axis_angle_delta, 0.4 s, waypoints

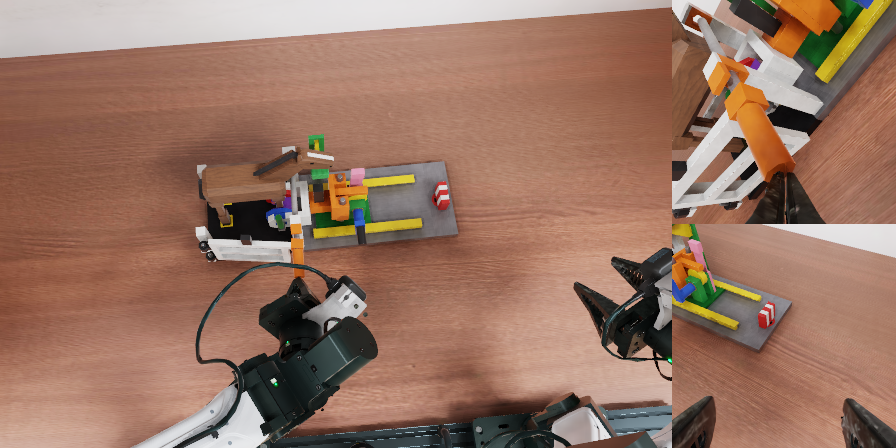R 192 -302 219, 79 42 -45, 47 -88 0, 59. L 233 90 126, 83 1 -56, -45 -57 -69, 0. Camera 49 61 910, 33 -4 -94, -8 -100 1

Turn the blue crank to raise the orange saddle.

right position: 0.0 0.0 0.0; rotation: -0.34 -0.89 0.29 0.1; gripper: 6.0
left position: 1.2 0.0 -0.2; rotation: 0.55 0.59 -0.59 1.5
